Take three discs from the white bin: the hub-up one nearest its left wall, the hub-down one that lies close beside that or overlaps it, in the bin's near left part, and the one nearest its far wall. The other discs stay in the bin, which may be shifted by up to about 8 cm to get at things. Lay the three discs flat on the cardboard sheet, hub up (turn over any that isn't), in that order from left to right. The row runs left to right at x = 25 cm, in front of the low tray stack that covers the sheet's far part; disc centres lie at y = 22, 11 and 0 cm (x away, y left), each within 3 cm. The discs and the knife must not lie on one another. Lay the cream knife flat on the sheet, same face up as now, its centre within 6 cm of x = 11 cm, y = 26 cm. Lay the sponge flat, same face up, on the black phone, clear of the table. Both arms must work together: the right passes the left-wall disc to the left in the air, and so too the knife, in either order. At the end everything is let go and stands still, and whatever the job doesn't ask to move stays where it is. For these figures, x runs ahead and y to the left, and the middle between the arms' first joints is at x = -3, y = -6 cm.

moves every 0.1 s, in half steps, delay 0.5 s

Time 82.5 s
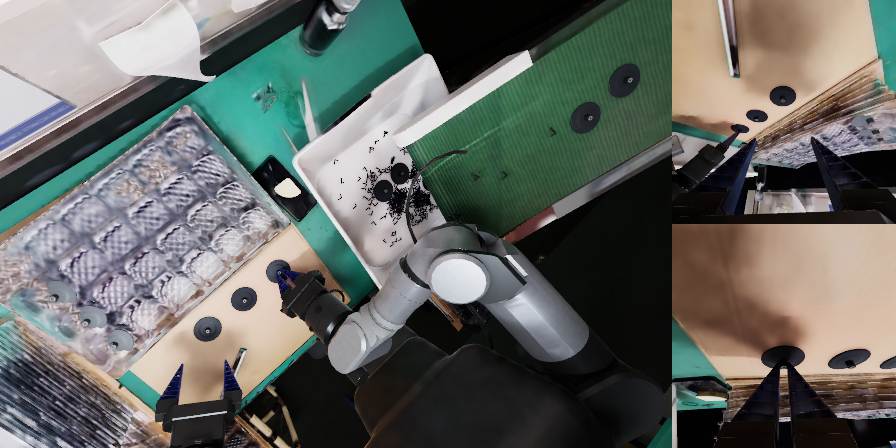C613 R537687191469592525430496428019e587587219 L493660154505590544401500511081e526617071

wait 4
R499490502499502498500e497490503
R504466507496502493500e494464513
R506434508494502490500e494434523
R507410504493500488500e495414526
R512400495493496488500e500408523
R511408490494496492500e504418518
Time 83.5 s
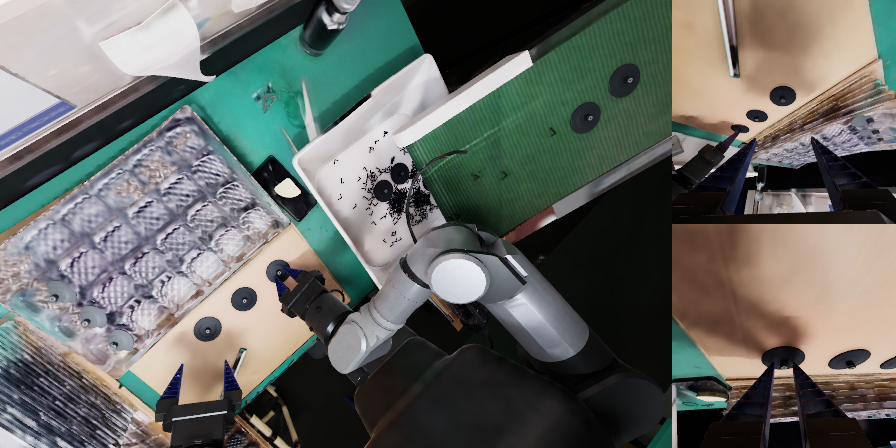C613 R538687191470592525430496429027e587585220 L493660154505590544401500511081e526617071

R509440490495496495500e504446509
R503474497e501476502
R501494498
hold
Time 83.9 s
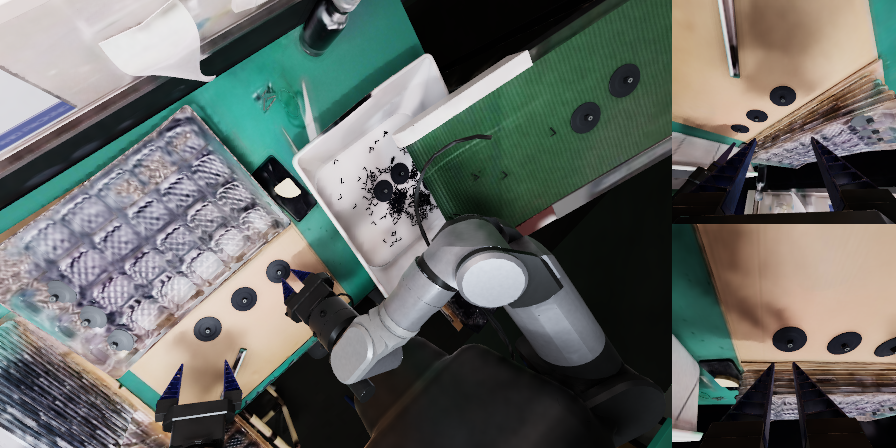C613 R540673192479595521429500430027e586574224 L493660154505590544401500511081e526617071

hold
hold
hold
hold
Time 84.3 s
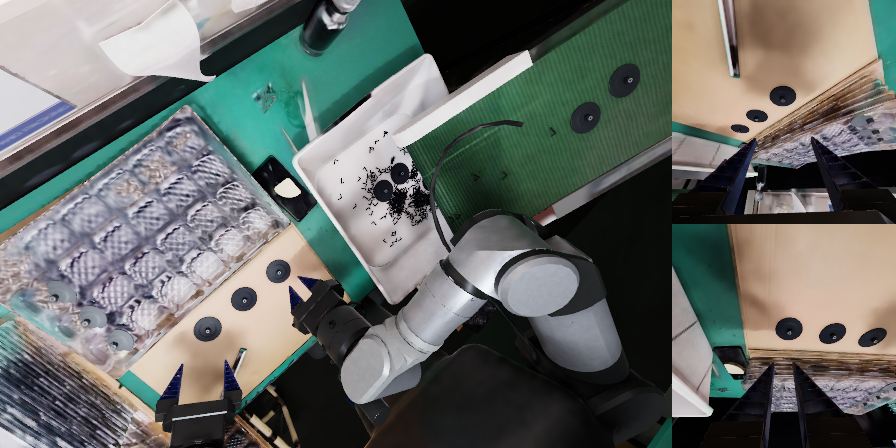C613 R542663191482597518430500429027e587564226 L493660154505590544401500511081e526617071

hold
hold
hold
hold
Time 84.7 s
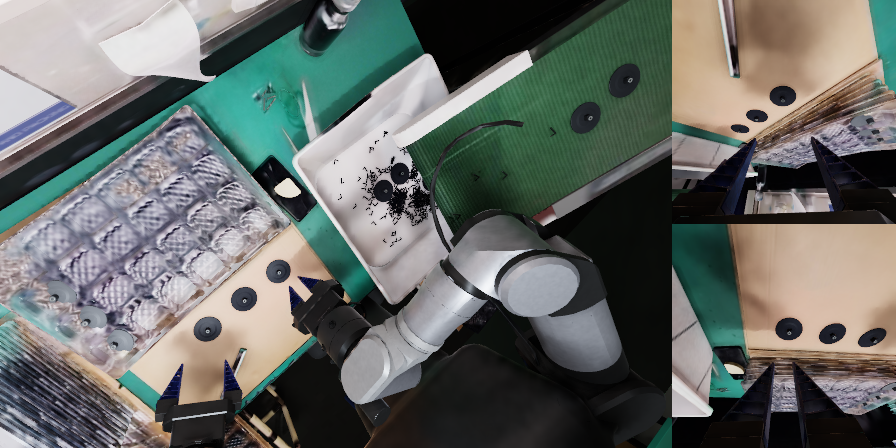C613 R542663191482597518430500429027e587564226 L493660154505590544401500511081e526617071

hold
hold
hold
hold
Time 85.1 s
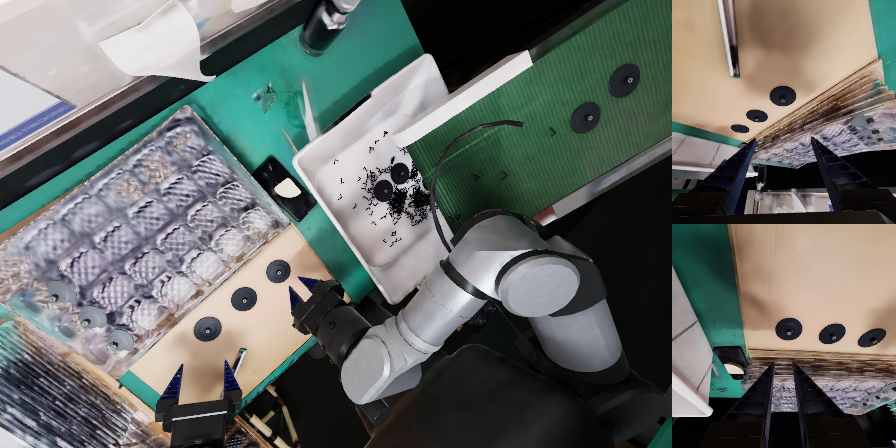C613 R542663191482597518430500429027e587564226 L493660154505590544401500511081e526617071

done
